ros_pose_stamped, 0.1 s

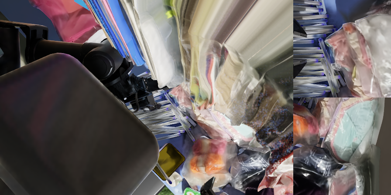R 223 -307 160, 80 21 -57, 25 -97 0, 106. L 258 24 78, 33 -28 -90, -51 -86 8, 39. Camera 138 -60 929, 12 12 -98, 71 -71 0
right_pose: {position: {x: 0.2235, y: -0.3066, z: 0.1597}, orientation: {x: -0.878, y: -0.113, z: -0.461, w: 0.059}}
right_gripper: {position: 0.1059}
left_pose: {position: {x: 0.2580, y: 0.0245, z: 0.0784}, orientation: {x: 0.943, y: -0.249, z: 0.198, w: 0.094}}
left_gripper: {position: 0.0385}

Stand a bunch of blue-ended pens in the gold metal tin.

right_pose: {position: {x: 0.2237, y: -0.3065, z: 0.1599}, orientation: {x: -0.878, y: -0.114, z: -0.460, w: 0.059}}
right_gripper: {position: 0.1065}
left_pose: {position: {x: 0.2679, y: 0.0302, z: 0.0733}, orientation: {x: 0.951, y: -0.234, z: 0.186, w: 0.075}}
left_gripper: {position: 0.0392}
